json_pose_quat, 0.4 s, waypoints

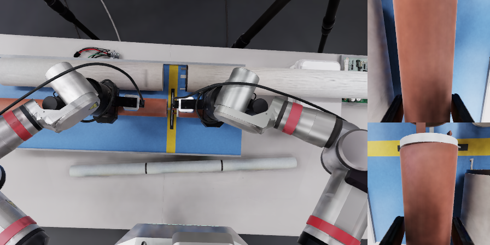R 341 -72 219, -8 15 -98, 100 1 -8, 57. L 338 223 215, -9 -16 -98, -100 -1 9, 57. Camera 309 23 1095, -1 -2 -100, 5 -100 2
{"right": {"position": [0.341, -0.072, 0.219], "rotation": [0.083, -0.703, -0.706, -0.027], "gripper": 0.057}, "left": {"position": [0.338, 0.223, 0.215], "rotation": [0.088, 0.709, -0.700, 0.024], "gripper": 0.057}}

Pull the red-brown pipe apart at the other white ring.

{"right": {"position": [0.339, -0.078, 0.217], "rotation": [0.085, -0.702, -0.706, -0.025], "gripper": 0.016}, "left": {"position": [0.337, 0.228, 0.215], "rotation": [0.090, 0.708, -0.700, 0.024], "gripper": 0.016}}
